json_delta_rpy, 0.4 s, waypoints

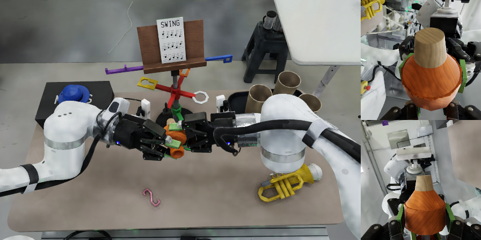R 360 11 337, 5 98 -19, -20 -18 -96, 65. L 311 6 348, -36 -93 0, 24 -9 97, 34. Camera -1 -8 982, 54 0 -84, -2 -100 -1

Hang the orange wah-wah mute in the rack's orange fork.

{"right": {"position": {"x": -7.7, "y": -0.4, "z": 3.3}, "rotation": {"roll": 0.2, "pitch": 0.0, "yaw": 0.4}, "grip": 0.28}, "left": {"position": {"x": 4.8, "y": 1.5, "z": -1.4}, "rotation": {"roll": 0.2, "pitch": 0.0, "yaw": 0.7}, "grip": 0.07}}
